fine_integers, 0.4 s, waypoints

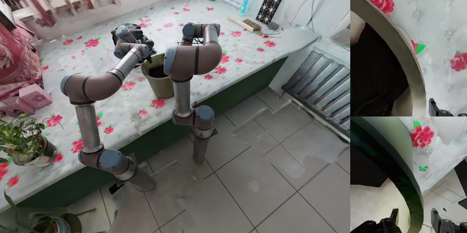R 402 -318 259, -27 56 -78, -81 -57 -12, 53. L 646 -171 255, 5 -37 -93, 81 56 -18, 54. Camera -400 35 1016, 51 -18 -84, -45 -89 -8
40205,-31779,25874,-23657,11746,7281,5304,64564,-17059,25468,12991,25738,-4621,5423

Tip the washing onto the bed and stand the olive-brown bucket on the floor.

40194,-31797,25535,-23642,11743,7290,39,64613,-17056,25080,12985,25747,-4606,1
